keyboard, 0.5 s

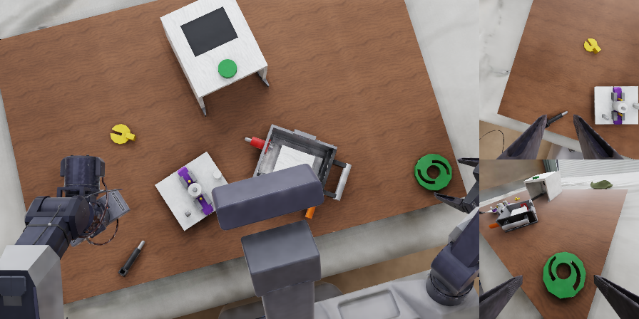R 451 1255 151, -58 74 33, 62 15 77, 93. L -261 1153 60, -1 100 2, 83 -1 55, 36. Camera 1342, 0 99 15, 100 0 0

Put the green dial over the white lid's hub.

R> d5 f11 i6 q4 l1
